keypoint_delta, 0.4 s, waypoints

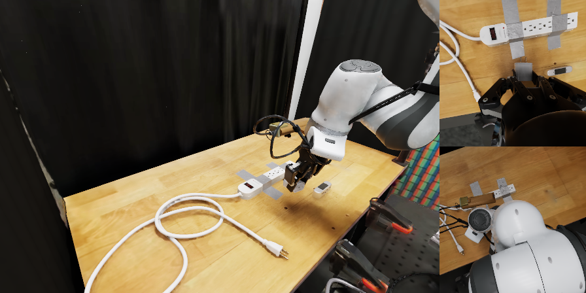R 233 381 514, -12 97 19, 87 1 49, 43. Camera 460, 1 45 89, 100 -3 0

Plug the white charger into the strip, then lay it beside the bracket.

R538551468517492542444490507
